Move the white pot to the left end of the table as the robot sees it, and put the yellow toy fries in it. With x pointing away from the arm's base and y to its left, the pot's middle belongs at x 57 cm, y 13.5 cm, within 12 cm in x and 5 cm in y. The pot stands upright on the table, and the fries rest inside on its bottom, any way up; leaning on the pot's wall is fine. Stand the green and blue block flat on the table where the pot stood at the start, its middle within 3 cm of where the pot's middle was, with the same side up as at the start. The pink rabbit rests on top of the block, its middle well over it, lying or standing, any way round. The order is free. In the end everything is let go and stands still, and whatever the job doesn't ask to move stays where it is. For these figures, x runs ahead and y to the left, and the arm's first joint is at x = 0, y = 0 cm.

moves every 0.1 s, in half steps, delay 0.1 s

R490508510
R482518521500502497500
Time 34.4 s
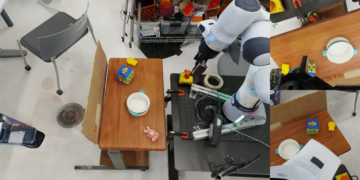C559 R564689389477597507469499405088e699629373

R454542553498504496500
R430562583497506493500
R409584612498506489493
R397596628498506486493
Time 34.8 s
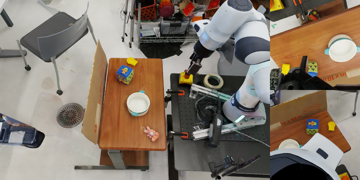C559 R559693394477597505467497406087e693624373

R390602635499506484493
R383600637499506484500
R380598638499504484495
R378598637499504484500
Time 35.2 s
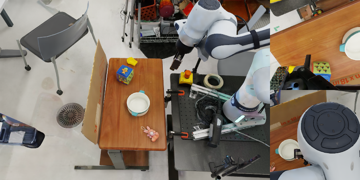C559 R547708411482598504463497407079e669611377

R377600638499504484494
R377602638499504484500
R377606635498506486500
R375606634497506488500
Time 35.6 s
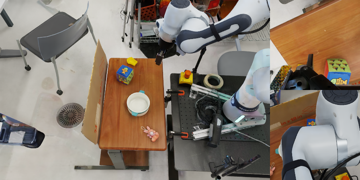C559 R532722429489599503460498409073e639606386

R375610631497506488500
R376610630497506490500
R377614628497506490500
R378616627496504492500
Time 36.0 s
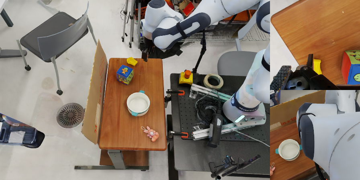C559 R518737446495600502456500410073e612612395

R390612613496504492500
R403608600496504492500
R426586568495502494500
R444564543494500495500
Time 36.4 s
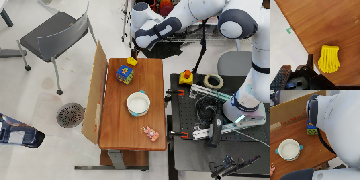C559 R505753462499600503453502412073e592626404

R462534522494498498500
R475510511493498500500
R485494504494500501500
R489488502494500501500
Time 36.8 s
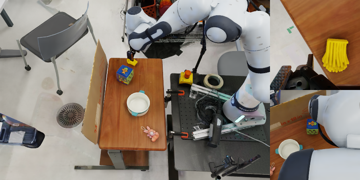C559 R501761466500600503453502412073e585634407

R493490500
R494492498493500500500
R496494499
R497496500
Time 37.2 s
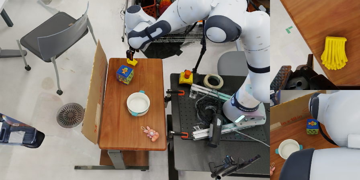C559 R500760466500600501453501412073e585634408

hold
hold
R498504499
R498504499
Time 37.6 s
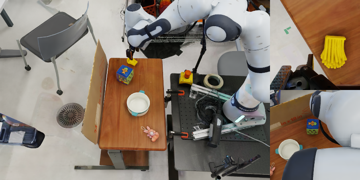C559 R500759466500600499453499412073e585634408

hold
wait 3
R494514501503504500500
R489528502503510500500
R486554502503512500500
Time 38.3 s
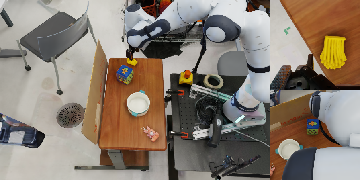C559 R499760466500600499453499412073e584635409

R483574503502514501500
R483578503503512502500
R484574505503508502500
R485554507505506504500
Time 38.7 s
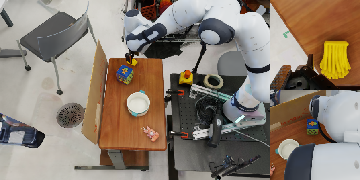C559 R499769465502600498449499414073e581639410

R485534507505506504500
R487516508505506504460
R487506508505504504460
R488500506504504505460
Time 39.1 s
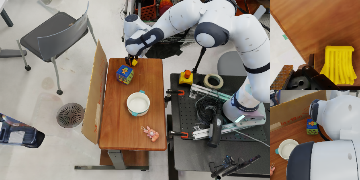C559 R499775465502600498449499414065e579643411

R491500506504504505460
R492502504505504504460
R492504504505504504460
R499486502503504502460
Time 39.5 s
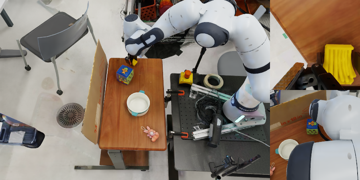C559 R498775466501600499448499414050e578643411

R505470496
R508424496
R509382494
R516354467501504498490
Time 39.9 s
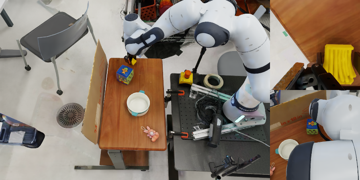C559 R496772466499600500447499415050e579642410

R528342441501508496490
R545362394500516493490
R557388356501522491490
R567426329501528491490
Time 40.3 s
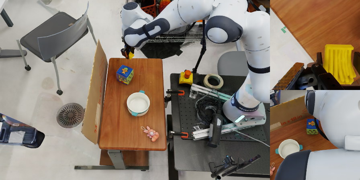C559 R493752460496600499442497418050e586632405

R573450318501530491490
R576472318501530491490
R573484325504532495490
R568496332505532496490
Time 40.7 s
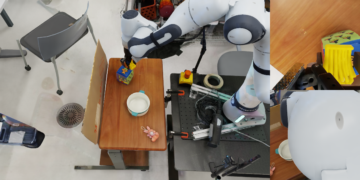C559 R497745432499600498430498428050e593622394

R566504335506532499490
R563516335506532499490
R559522337506530499490
R555532357506528499490
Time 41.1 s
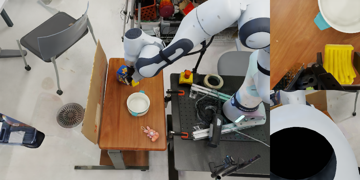C559 R502748406500600498419499441050e598617386

R549536378504524501490
R542534422504518501490
R535530459504510501490
R525518489503506500490
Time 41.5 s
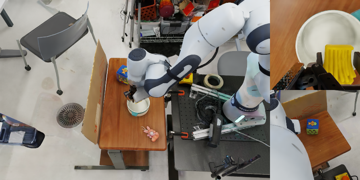C559 R506754386500600498413499451050e599617381

R519510504
R515506506
R513504507
R513504507
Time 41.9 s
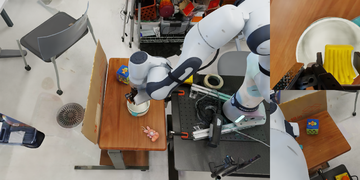C559 R507755385500600498412499453050e599617380

R513502507
R511500505
R506498505
R505494504
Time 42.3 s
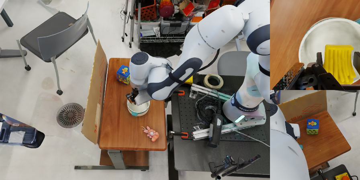C559 R508756385500600499412500453050e599617380

R502494501
R503492500
R501494498
R502494497
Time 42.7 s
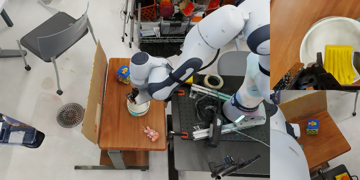C559 R508756386500600500412500453050e599617380

R504496498
hold
hold
hold
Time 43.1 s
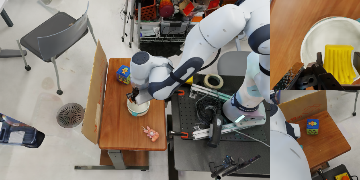C559 R509756386500600500412500453050e600616380

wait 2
R494516498
R488532499
R488558499
R484582498
R484590498
R485588497
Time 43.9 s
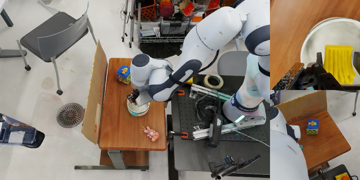C559 R509760386500600500412500453050e597618380

R484570495
R481552496
R476532495497500500514
R476522495496502502512
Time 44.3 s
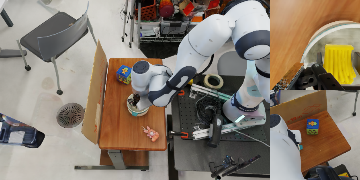C559 R510769386501600501412501452050e592622379

R476516495496502502512
R479516495496502502506
R479498495
R479482495
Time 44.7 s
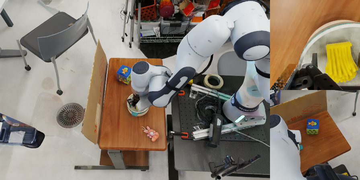C559 R509769386500600502412501452062e592622379

R474450491497502500493
R472422487496502499493
R450412474497502498477
R429410461498500496482
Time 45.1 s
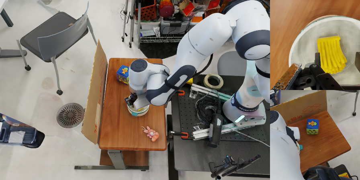C559 R505764385498600501412499453053e593621379

R432440461498500496485
R443474466499500494495
R467500481500500493500
R483514493500500493500
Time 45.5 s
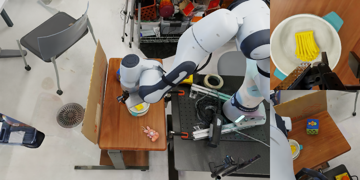C559 R496753380497600500412497452036e594620378

R491518499500502493500
R494514501500502493500
R496510499
R496506499
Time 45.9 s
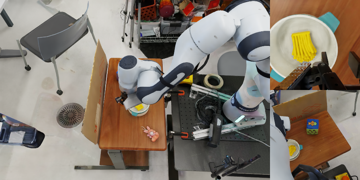C559 R495754379498600500412498453036e593621378

R494506501
R496504499
R497504500
hold
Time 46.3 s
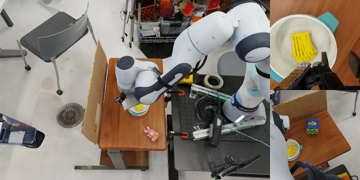C559 R494755379500600500412500453036e591622378

hold
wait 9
R498516499
R496534499
R496554499
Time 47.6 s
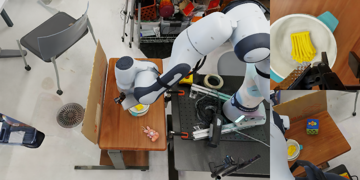C559 R494756380501600500412501453036e590623378

R493572500
R488568499
R486558499
R483538500498500506464
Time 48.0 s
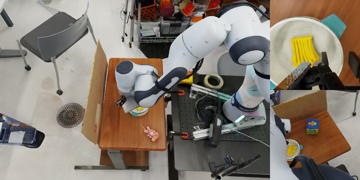C559 R495763380503600501412503453036e588625377

R481522499498500506464
R481512499498500506467
R482508497498500506477
R482508497498500506487
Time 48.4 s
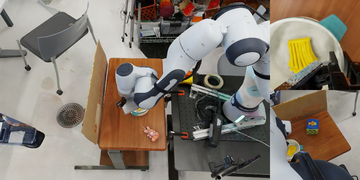C559 R495766380503600501412503453010e586627377

R485510497498500506493
R489496492499498504493
R494480488498498503493
R469468455
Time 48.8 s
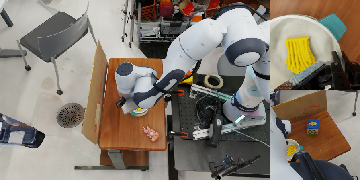C559 R494765380501600500412501453007e586627377

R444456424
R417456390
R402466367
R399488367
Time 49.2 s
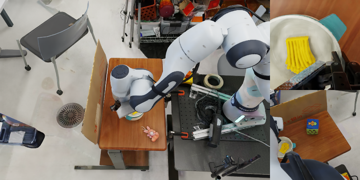C559 R486760369498600499412497452007e584629375

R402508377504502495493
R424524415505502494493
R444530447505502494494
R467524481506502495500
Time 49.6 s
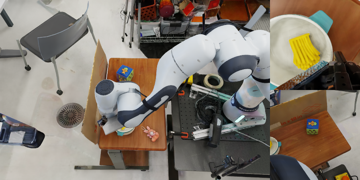C559 R473760350498600498412497452000e578637368

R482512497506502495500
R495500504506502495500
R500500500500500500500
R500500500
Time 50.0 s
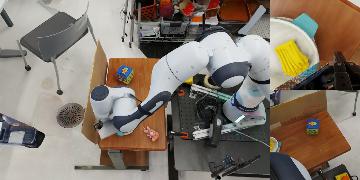C559 R469763348498600498412497452000e574642367

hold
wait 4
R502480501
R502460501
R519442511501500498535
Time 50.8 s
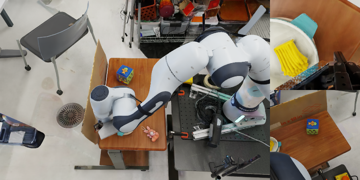C559 R469763348498600498412497452000e575642367

R538426523504500495535
R555442530505500494533
R566462535506500492523
R562480530506498492514
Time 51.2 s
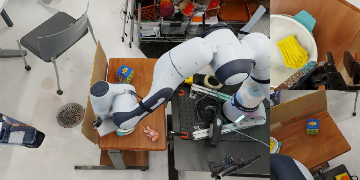C559 R469757349497600498412496453026e577638368

R551488522506498492505
R537490517505498494500
R529488514505498496500
R527486514505498496500
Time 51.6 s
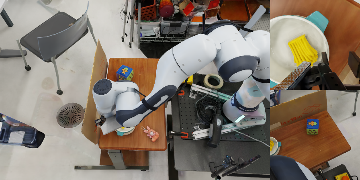C559 R473757351498600498412498453036e579636368

R525486513505498496500
R521486512505496496500
R517488510505496496500
R511492505
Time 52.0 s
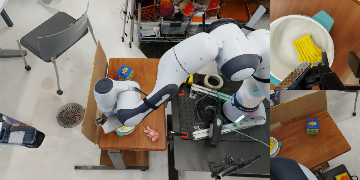C559 R475755352499600499412499453036e580634369

R506498502
hold
R498506499
R496504499
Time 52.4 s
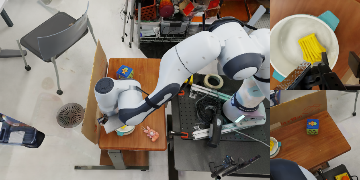C559 R477754352500600500412500452036e581633368

R494504501
R494504501
R494504501
R494504498
R494504498
R494504498
R490522497
R486540495
R485558497
R482570494
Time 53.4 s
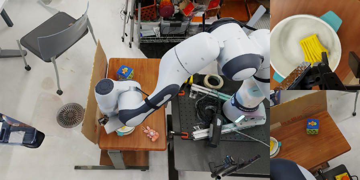C559 R478757353502600501412502452036e580634368

R479562495
R478548494498502506500
R479528492497502508464
R479512492497502508464
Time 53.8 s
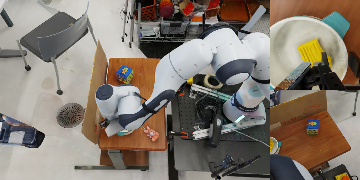C559 R478766353503600502413503452034e577638367

R481502491496502505467
R483500493496502505478
R483502493496502505487
R487504493496502505493
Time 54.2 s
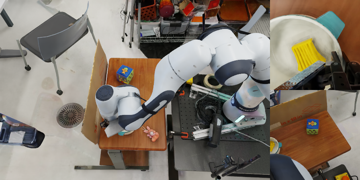C559 R477766353502600502413502452007e576639367

R492490494496502505493
R495474494498502503493
R483466485
R469456478
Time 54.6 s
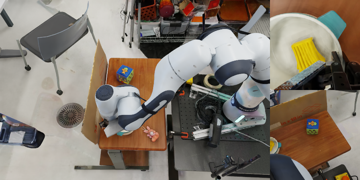C559 R475765353500600501413501451007e576639367

R467468474
R470484476
R483498483
R493506490
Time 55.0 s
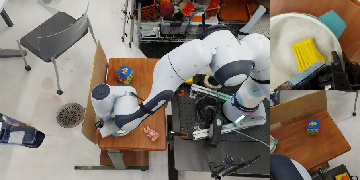C559 R470761350498600500413498451007e576640367

R499504494
R504498495
R504492495
R502492497
